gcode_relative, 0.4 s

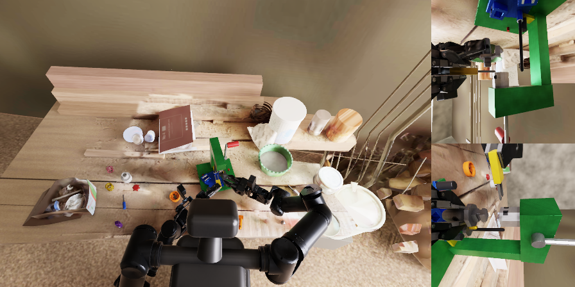R 435 -67 119, 45 89 -10, 89 -45 0, 20. L 356 -19 189, 72 -69 -9, 4 -10 99, 12. Camera -110 -7 1276, 56 0 -83, 4 -100 2

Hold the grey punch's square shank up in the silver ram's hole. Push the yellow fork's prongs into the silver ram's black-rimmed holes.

T1 G91 G1 X9.2 Y17.8 Z3.3 A1.3 B-0.9 C-0.7 S5.3
T2 G91 G1 X4.0 Y-12.5 Z5.2 A-2.8 B-1.4 C0.0 S0.0
